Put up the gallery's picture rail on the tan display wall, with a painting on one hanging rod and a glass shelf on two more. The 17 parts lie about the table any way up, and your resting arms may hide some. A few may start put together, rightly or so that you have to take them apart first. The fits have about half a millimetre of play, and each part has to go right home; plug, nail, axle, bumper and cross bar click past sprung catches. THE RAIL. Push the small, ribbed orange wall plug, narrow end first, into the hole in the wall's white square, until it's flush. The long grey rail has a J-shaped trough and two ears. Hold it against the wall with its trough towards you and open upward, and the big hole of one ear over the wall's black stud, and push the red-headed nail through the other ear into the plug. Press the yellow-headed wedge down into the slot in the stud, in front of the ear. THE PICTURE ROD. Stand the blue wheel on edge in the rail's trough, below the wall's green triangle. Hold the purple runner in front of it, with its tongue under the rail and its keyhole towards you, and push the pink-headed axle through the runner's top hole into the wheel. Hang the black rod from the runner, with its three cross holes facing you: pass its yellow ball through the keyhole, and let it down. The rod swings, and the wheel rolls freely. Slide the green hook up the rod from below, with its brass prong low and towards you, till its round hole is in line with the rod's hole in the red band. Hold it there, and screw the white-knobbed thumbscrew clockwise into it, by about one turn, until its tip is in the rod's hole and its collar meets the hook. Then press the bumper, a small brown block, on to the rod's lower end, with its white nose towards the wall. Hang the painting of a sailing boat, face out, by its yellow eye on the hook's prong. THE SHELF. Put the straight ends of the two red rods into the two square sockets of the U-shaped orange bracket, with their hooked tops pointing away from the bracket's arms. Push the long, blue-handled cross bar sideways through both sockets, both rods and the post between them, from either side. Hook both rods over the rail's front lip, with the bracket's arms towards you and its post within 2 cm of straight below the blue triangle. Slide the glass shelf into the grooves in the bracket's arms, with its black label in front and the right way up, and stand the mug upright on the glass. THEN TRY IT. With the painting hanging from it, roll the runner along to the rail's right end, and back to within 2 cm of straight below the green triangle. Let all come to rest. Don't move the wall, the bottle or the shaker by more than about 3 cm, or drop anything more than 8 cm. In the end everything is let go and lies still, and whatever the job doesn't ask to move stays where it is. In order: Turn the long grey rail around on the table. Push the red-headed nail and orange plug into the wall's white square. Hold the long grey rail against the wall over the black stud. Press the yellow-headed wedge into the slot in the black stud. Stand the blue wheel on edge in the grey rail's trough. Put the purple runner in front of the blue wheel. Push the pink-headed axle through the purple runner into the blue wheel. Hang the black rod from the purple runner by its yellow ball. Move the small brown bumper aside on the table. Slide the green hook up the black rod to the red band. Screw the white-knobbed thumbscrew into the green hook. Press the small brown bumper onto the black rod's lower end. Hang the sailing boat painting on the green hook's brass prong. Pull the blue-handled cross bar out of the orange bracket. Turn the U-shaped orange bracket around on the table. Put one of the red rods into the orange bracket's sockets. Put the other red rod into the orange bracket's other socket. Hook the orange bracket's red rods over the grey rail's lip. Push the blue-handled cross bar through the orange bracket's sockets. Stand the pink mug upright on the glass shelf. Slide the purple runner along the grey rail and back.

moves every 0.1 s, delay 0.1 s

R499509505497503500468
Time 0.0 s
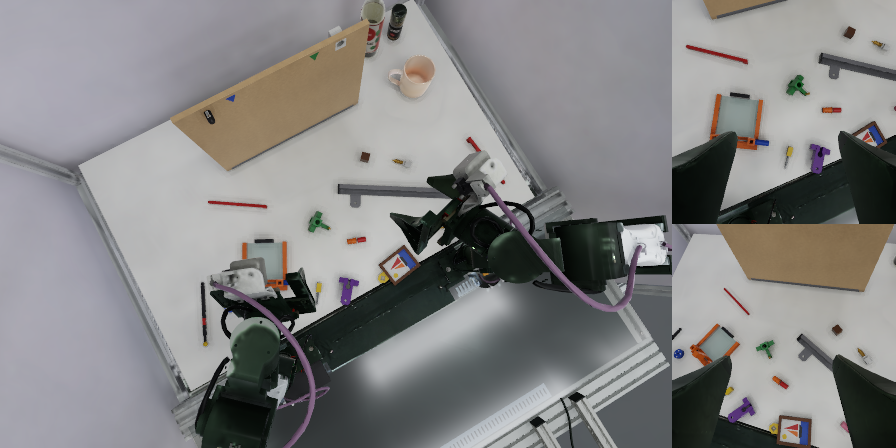C583 R534637280432534564572517567086 L475653250498555584598485512087

R499517511494506499468
R498529517490510499477
R499535521486514499500
R499540521484515500500
R499542521482516501500
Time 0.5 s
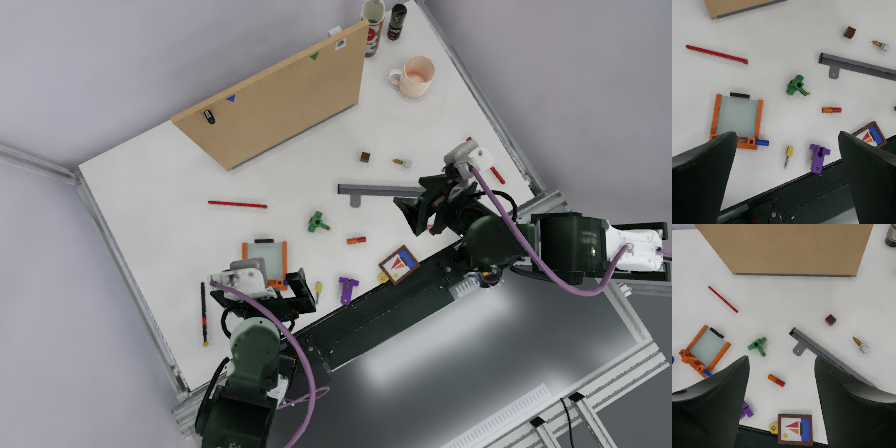C583 R534645285440542568579520558055 L475653250498555584598485512087

R499533514486512502500
R501533514485513502500
R502534515485514503500
R502528513487512503500
R505532515486514502500
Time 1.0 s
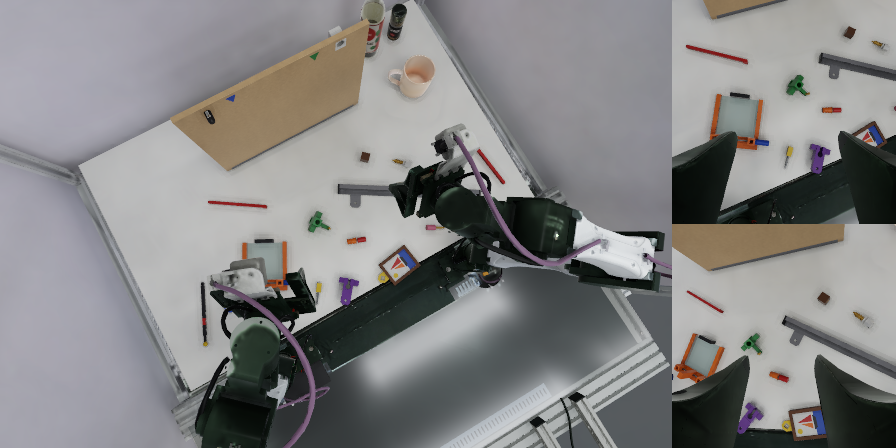C583 R536658293453554569588528538055 L475653250498555584598485512087

R505533515486515503500
R510539517484518503500
R512542520483521503500
R512540517483521504500
R513539516483521505500
